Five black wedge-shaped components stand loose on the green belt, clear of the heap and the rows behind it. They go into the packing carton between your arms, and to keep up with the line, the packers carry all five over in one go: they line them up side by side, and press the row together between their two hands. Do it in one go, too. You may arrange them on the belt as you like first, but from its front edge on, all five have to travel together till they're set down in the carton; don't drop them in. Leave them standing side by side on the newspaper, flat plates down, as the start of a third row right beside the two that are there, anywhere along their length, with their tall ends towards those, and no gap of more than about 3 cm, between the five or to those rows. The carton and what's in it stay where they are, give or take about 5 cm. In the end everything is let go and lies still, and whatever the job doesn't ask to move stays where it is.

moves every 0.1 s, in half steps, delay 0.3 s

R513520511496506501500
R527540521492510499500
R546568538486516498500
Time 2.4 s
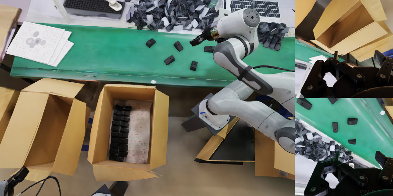C575 R564704387471589536422500438088e644659261 L359700218469587539422500438088e463660109

R556580548484522499500
R565592553482524498500
R566596555484526497500
R566596555482526496500
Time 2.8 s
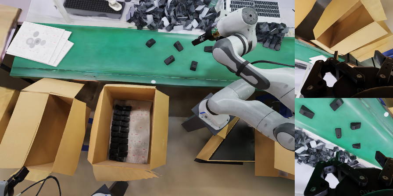C575 R571714392475592531416495446088e640654264 L359700218469587539422500438088e463660109

R566596555482526496500
R566594555483526494500
R566594557485526495500
R568596556485528493500
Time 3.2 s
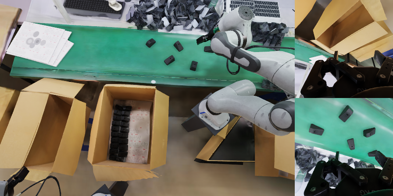C575 R586735403482596522407490465088e630642278 L359700218469587539422500438088e463660109

R567596558485528493500
R566596557484528493500
R564596556485528493500
R560588553488524492500
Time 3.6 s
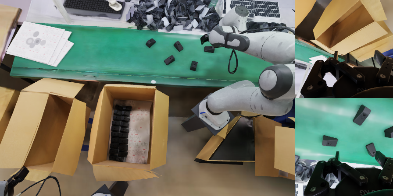C575 R601756414490599513401491487088e619634303 L359700218469587539422500438088e463660109

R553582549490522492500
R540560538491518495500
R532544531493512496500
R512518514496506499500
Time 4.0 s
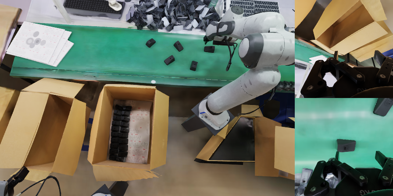C575 R616778426498600503401498510088e608636333 L359700218469587539422500438088e463660109

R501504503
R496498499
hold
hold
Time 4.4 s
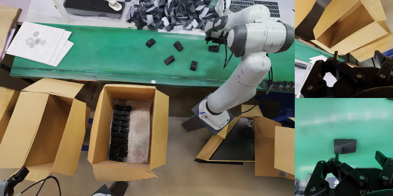C575 R620784430501600500401501515088e603640344 L359700218469587539422500438088e463660109

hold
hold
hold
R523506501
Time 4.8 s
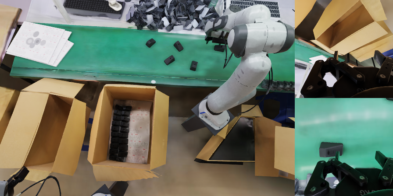C575 R620783429500600500401500515088e603640344 L359700218469587539422500438088e463660109

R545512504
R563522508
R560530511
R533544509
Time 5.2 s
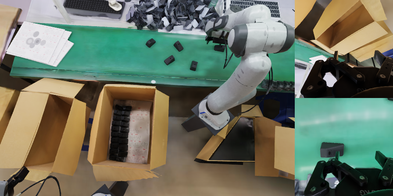C575 R625785429500600499401500516088e604641346 L359700218469587539422500438088e463660109

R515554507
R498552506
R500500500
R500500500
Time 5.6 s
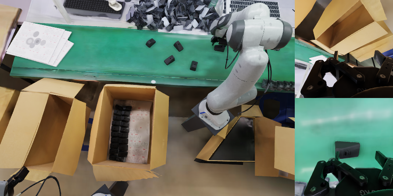C575 R633791430500600499401500516088e605644351 L359700218469587539422500438088e463660109

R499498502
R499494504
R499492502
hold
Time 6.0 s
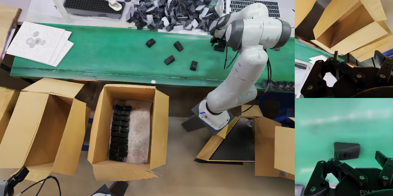C575 R633792430500600499401500515088e605644352 L359700218469587539422500438088e463660109

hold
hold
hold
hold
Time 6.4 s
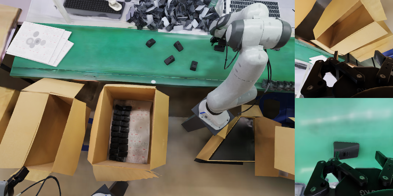C575 R632791430500600500401500515088e605644352 L359700218469587539422500438088e463660109

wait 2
R502486501
R502470501
R513462500499504502500
R523466499499508502500
R532484500500508500500
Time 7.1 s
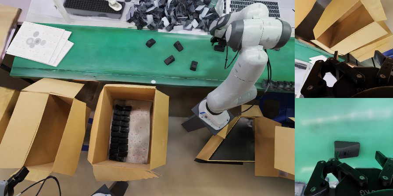C575 R633789431501600500401501515088e605644351 L359700218469587539422500438088e463660109

R527494502500508500500
R513500500
hold
R496500501
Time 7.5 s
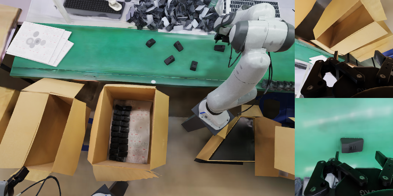C575 R638784431500600500402500521088e606642348 L359700218469587539422500438088e463660109

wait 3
R497526497
R498550493499504502500
R502566494
R500560500
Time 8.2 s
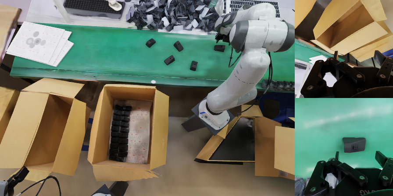C575 R639785431500600500402500522088e606643350 L359700218469587539422500438088e463660109

R497540503
R501530503
R501514503
hold
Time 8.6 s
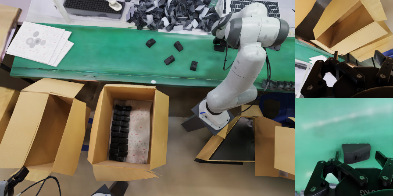C575 R639797430500600499403500524088e605647357 L359700218469587539422500438088e463660109

hold
hold
hold
R501498498500500500460
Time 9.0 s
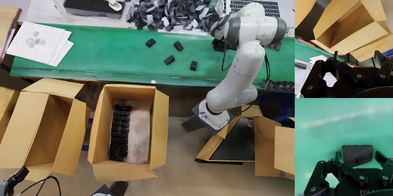C575 R639800430500600500403500524088e606649359 L359700218469587539422500438088e463660109

R501498498500500500460
R500498500500500500460
R500500500500500500460
R500480500500500500460
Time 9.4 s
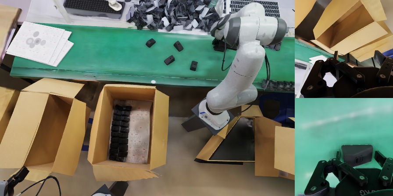C575 R639799430500600500403500524075e606649359 L359700218469587539422500438088e463660109

R501458498500500500460
R497420497500498500460
R492400493498496499490
R447412483498472499490
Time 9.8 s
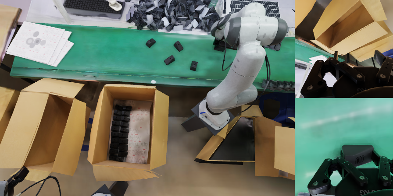C575 R639797430499600500403499524068e606648357 L359700218469587539422500438088e463660109

R406434473498448499490
R374474467501438498490
R373496469501434498490
R373506469501434498490
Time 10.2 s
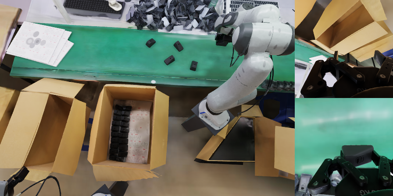C575 R628777428499600500400499502068e607639341 L359700218469587539422500438088e463660109

R371502470502434501490
R371496470502432501490
R373498471502432501490
R371502470501434498490
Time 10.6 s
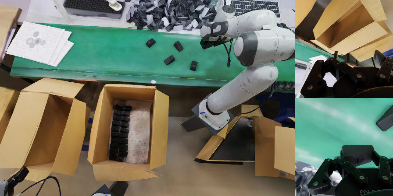C575 R599777421500600499412499452068e605636333 L359700218469587539422500438088e463660109

R369502470500436500490
R372500473500440500490
R373500476500442500490
R370502474500442500490
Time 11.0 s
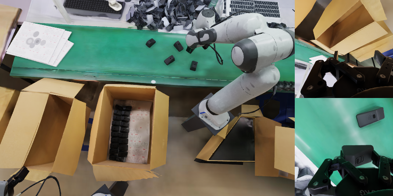C575 R570776414500600500448500414068e600635330 L359700218469587539422500438088e463660109

R368502474500446500490
R370502474498450499490
R370500474498450499490
R367500476500452500490
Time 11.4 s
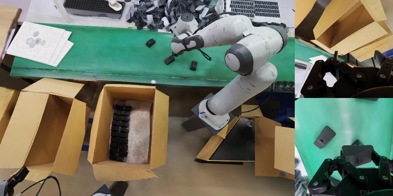C575 R542776408499600501490500400068e592637331 L359700218469587539422500438088e463660109

R368502474500456500490
R370502474501460498490
R369502476499462497490
R369500476499462497490
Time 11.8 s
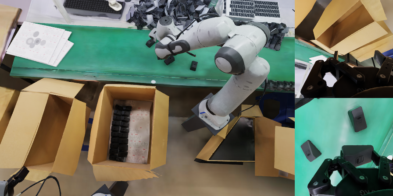C575 R514776401499600500527500404068e582641335 L359700218469587539422500438088e463660109

R367502476500464500490
R369502476500468500490
R370502474501470498490
R366500477501472498490
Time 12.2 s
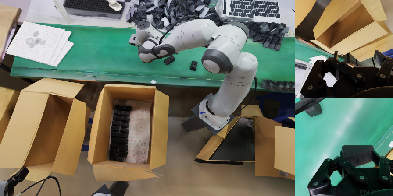C575 R489776396499600500551500414068e571647338 L359700218469587539422500438088e463660109

R364500477501472498490
R371502477501472498490
R374502480501474498490
R384502481501476498490
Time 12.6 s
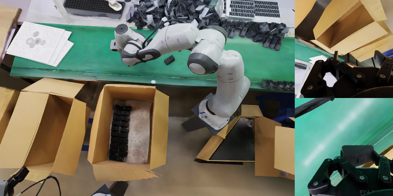C575 R461776389499600500569501428068e558658342 L359700218469587539422500438088e463660109

R392502482501476498490
R410520485501480498490
R424538488501484498490
R453560497501492498490
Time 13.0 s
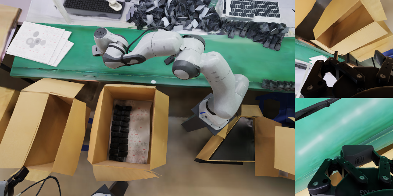C575 R433776383499600499584501445068e543679343 L359700218469587539422500438088e463660109

R475564500503496499490
R492554504
R496544501
R497536501
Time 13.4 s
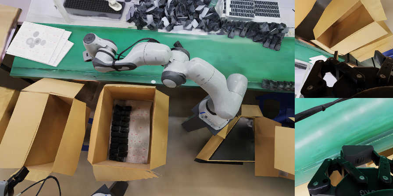C575 R422788381500600499588499452068e534699342 L359700218469587539422500438088e463660109

R499534504
R499518504
R497504501
hold
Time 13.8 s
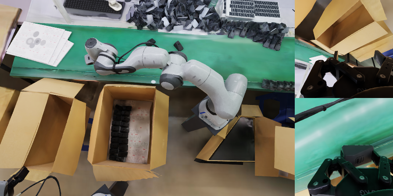C575 R422795381500600499588500452068e533706341 L359700218469587539422500438088e463660109

hold
hold
hold
hold
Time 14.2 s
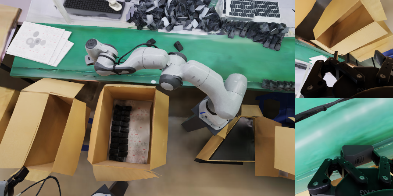C575 R421796381500600500588500452068e533707341 L359700218469587539422500438088e463660109

R500504500
R502508501
R500512500
R499512502
R497510501
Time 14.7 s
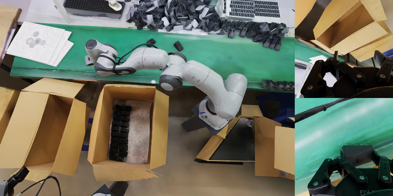C575 R422797381500600500588500452068e533708341 L359700218469587539422500438088e463660109

R498508499
R498508499
R500510500
R499510502
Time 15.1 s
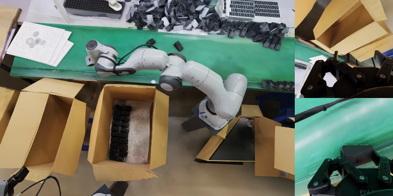C575 R421799381500600500588500452068e533710341 L359700218469587539422500438088e463660109

R500510500
R500500500
hold
hold
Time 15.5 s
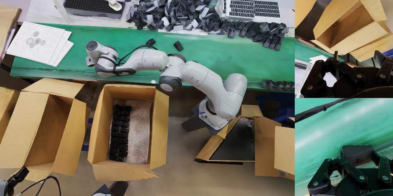C575 R422800381500600500588500452068e533710341 L359700218469587539422500438088e463660109

hold
hold
R500500500500500500520
R500500500500500500520
R500474500500500500520
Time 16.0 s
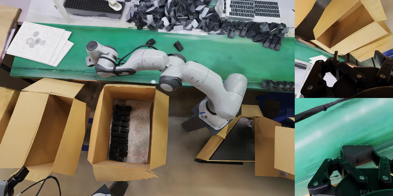C575 R421800381500600500588500452068e533710341 L359700218469587539422500438088e463660109

R500448500500500500513
R515406501498504499500
R527388500499506497500
R556424502498512499500
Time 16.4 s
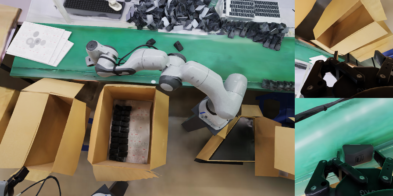C575 R421797381500600501588501453086e533707341 L359700218469587539422500438088e463660109

R562474497498514499500
R589502499499518502500
R561496501499514502500
R590488502500518500500
